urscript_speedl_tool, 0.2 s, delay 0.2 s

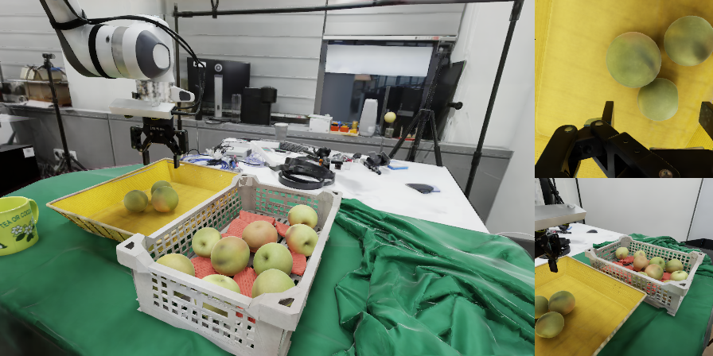R -275 223 676, -2 100 2, -100 -2 8, 80. Camera 357, 2 34 94, 100 -5 0

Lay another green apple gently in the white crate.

speedl(in_tool([-0.017, 0.021, 0.035, 0.00, 0.00, 0.00]), a=5)
rq_move(22)
